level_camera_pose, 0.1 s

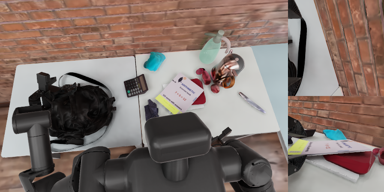R 269 1041 260, -45 25 85, 29 95 -13, 39. L -408 891 423, 22 58 78, 96 2 -28, 108. Camera 1102, 0 94 35, 100 0 0
R567760315455525585529595487039 L398723356522558578596502472108

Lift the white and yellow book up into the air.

R565763319456525586528595487040
